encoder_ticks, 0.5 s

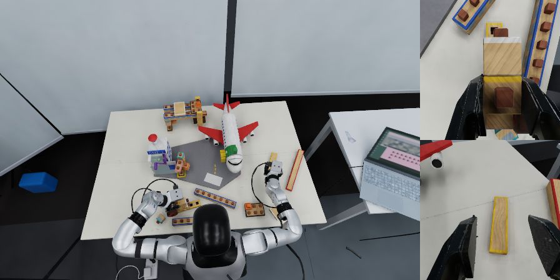R joints -21 -66 15 2 78 13 -31, 374 -344 106, 86 -31 -40, -34 -94 1, 52. L joints -47 99 -39 -30 -50 35 -51, 220 154 115, 10 -50 -86, -98 -20 1, 31. Camera -83 6 1153, 52 -3 -85, -9 -100 -2
1811,1296,2222,2073,2939,2198,1699,52,1514,3170,1607,1706,1474,2449,1473,31

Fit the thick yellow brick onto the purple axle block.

1752,1360,2264,2162,2937,2226,1675,51,1514,3170,1607,1706,1474,2449,1473,19
